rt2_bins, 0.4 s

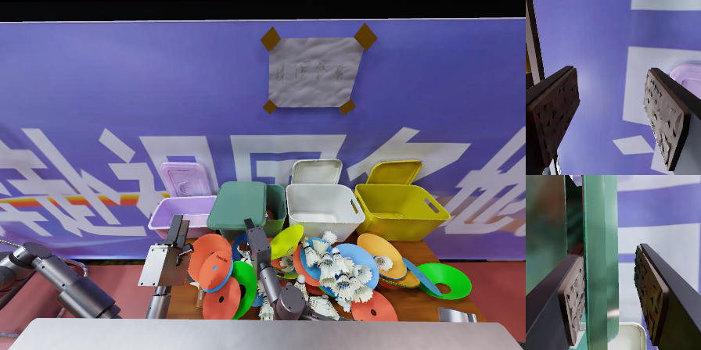R 484 59 251, 93 36 -7, 8 -1 100, 26. L 412 248 362, 93 -2 37, 36 -2 -93, 40. Base. Camera 78 0 793, 79 1 -61, 1 -100 -1

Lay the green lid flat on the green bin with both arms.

0 127 126 112 125 135 108 79 128 128 128 128 128 128 125 128 128 128
